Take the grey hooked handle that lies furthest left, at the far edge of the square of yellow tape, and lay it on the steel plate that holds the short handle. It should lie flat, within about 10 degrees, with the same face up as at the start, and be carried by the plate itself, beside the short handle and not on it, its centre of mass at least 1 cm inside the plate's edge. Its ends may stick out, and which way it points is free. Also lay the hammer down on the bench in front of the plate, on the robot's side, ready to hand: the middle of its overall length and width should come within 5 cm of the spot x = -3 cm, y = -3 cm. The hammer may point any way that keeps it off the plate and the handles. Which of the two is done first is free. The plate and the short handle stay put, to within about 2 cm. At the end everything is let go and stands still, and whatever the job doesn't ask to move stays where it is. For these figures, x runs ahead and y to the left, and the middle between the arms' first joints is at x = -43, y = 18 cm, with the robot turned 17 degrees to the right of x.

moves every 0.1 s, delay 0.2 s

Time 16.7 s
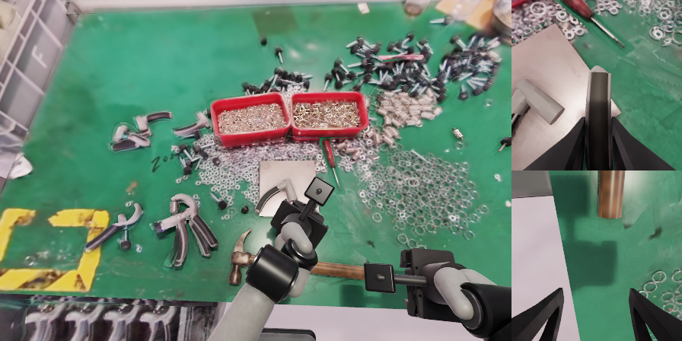C567 R566637251501600500510500600055e591543177 L527649291540574554582498442022e464609197

L510510520501497500490
L508509516
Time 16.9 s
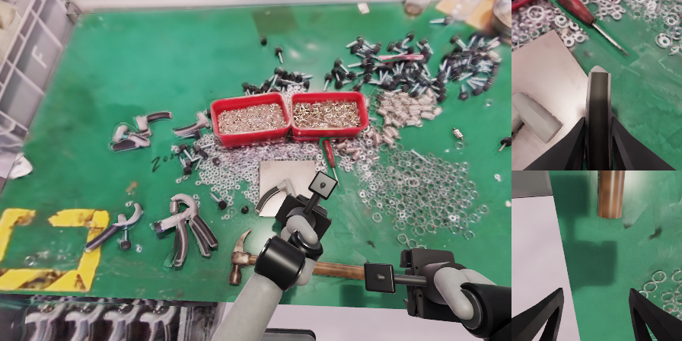C567 R566637251501600500510500600055e591543177 L528651294539574555582499443022e466607199

L506507512
L503504509
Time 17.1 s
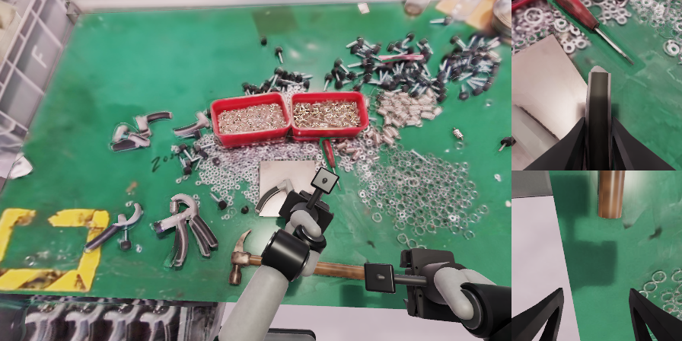C567 R566637251501600500510500600055e591543177 L531656298539574555583498444022e470603202

L502502507
L501503505
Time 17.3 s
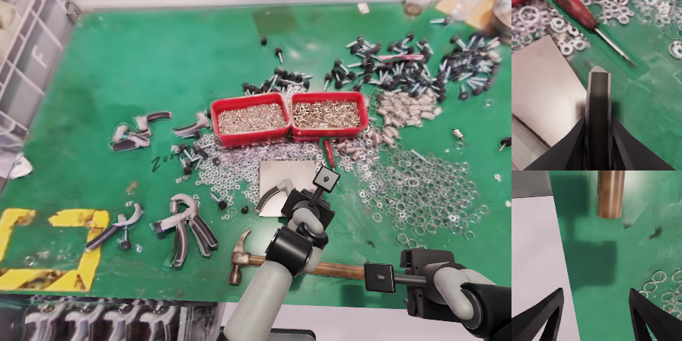C567 R566637251501600500510500599055e591543177 L532657300538574556583499445022e472600204

L499502505
L500499504501499500517
